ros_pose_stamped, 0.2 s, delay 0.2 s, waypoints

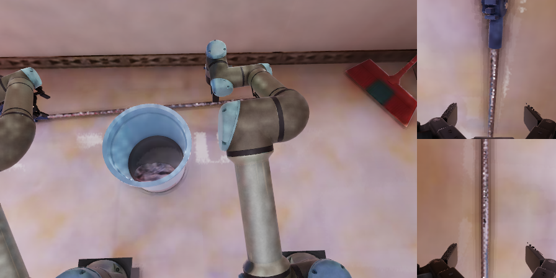R 771 -66 119, 0 0 -100, -100 -7 0, 87. L 718 675 121, 3 -44 -90, 100 7 0, 87. Camera 71 -3 1293, 37 -3 -93, -3 -100 1
right_pose: {position: {x: 0.7708, y: -0.0663, z: 0.1188}, orientation: {x: -0.731, y: 0.682, z: 0.000, w: 0.001}}
right_gripper: {position: 0.0874}
left_pose: {position: {x: 0.7185, y: 0.6753, z: 0.1213}, orientation: {x: 0.665, y: 0.712, z: -0.156, w: 0.166}}
left_gripper: {position: 0.0870}

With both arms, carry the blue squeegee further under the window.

right_pose: {position: {x: 0.7526, y: -0.0660, z: 0.1852}, orientation: {x: -0.732, y: 0.682, z: -0.001, w: 0.003}}
right_gripper: {position: 0.0872}
left_pose: {position: {x: 0.7001, y: 0.6747, z: 0.1863}, orientation: {x: 0.665, y: 0.712, z: -0.156, w: 0.166}}
left_gripper: {position: 0.0876}
